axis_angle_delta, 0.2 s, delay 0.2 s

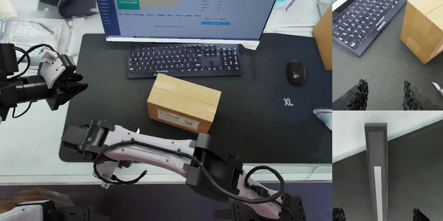R 195 104 47, 23 -12 -97, 49 87 1, 52. L 330 197 226, 42 -71 -57, -86 -51 0, 29. Camera -5 -3 813, 39 -3 -92, -5 -100 1

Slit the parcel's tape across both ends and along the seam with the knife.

right position: 0.4 -0.3 -2.1; rotation: -0.21 0.08 0.98 1.2; gripper: 4.2
left position: 0.1 0.1 -0.1; rotation: 0.48 0.50 0.72 0.5; gripper: 3.0
